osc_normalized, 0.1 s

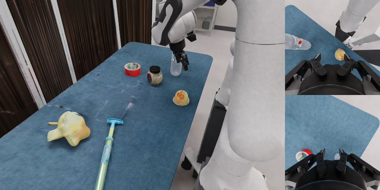R 434 -511 196, -1 0 -100, -93 -36 1, 50. L 269 -211 182, -27 -19 -95, -60 80 1, 85. Camera 118 671 662, 31 -73 -61, -92 -39 0

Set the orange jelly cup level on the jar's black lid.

[0.000, 0.000, 0.000, 0.000, 0.000, 0.000, -0.19, -0.040, 0.067, -0.136, 0.045, -0.086, -0.056, -1.00]
